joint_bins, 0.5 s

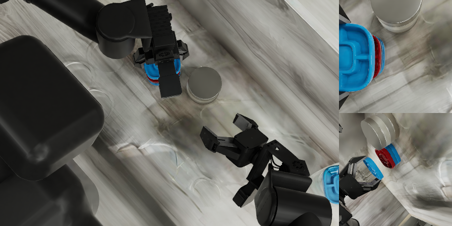R joints -53 -67 91 -103 102 -13 -42, 325 -135 176, -4 92 -39, -76 23 61, 107. L joints -42 32 -81 -108 -41 43 -83, 346 70 91, 0 0 -100, -86 52 0, 90. Camera 145 -180 1201, 11 12 -99, 74 -68 0

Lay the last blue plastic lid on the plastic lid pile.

148 123 128 144 113 166 87 255 126 128 126 128 130 129 129 179
